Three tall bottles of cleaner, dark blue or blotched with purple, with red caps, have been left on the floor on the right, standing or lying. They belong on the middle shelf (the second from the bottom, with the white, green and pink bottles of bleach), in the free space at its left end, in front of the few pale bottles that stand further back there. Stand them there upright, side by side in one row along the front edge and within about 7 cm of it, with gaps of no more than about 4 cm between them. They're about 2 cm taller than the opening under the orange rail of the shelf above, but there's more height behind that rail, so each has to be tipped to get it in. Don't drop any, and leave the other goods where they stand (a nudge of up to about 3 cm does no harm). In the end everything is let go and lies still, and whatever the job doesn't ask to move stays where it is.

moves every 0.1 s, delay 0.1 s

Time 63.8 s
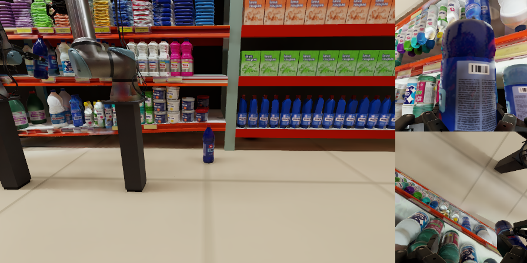C518 R290434594493599512415500447088 L238485605549535580415499552077

hold
hold
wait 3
L489502505499497500490
L458507516496490500490
L416512525492481500490
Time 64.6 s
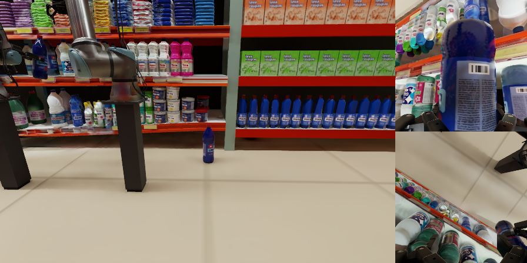C518 R290434594493599512415500447088 L237485605547536580414499551077

L376516529488473499490
L392514522490477499490
L384513515489476498490
L403510506491481498490
L428507503494486499490
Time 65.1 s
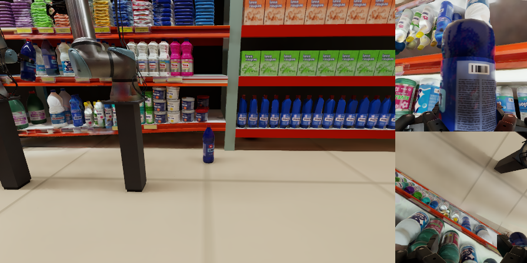C518 R290434594493599512415500447088 L208489611529543585405504531077

L453505500496491499490
L474503500498495500490
L488502500
L494501500
L497501501
